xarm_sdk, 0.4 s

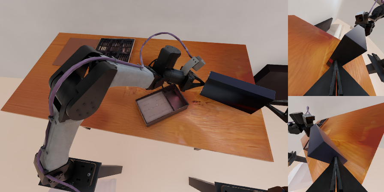R 302 -368 107, 56 72 -40, 53 -69 -50, 0. L 379 -153 90, 3 -95 -32, -89 -17 42, 0. Camera 58 2 543, 46 13 -88, 14 -99 -7
right.set_servo_cartesian([301.5, -367.9, 107.3, -128.4, -50.0, -6.5])
right.set_gripper_position(0)
left.set_servo_cartesian([379.3, -153.4, 89.6, 127.2, -58.0, -31.3])
left.set_gripper_position(0)

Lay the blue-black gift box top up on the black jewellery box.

right.set_servo_cartesian([300.0, -352.6, 121.6, -120.9, -48.0, -11.4])
left.set_servo_cartesian([363.7, -164.7, 111.7, 124.2, -59.7, -32.4])
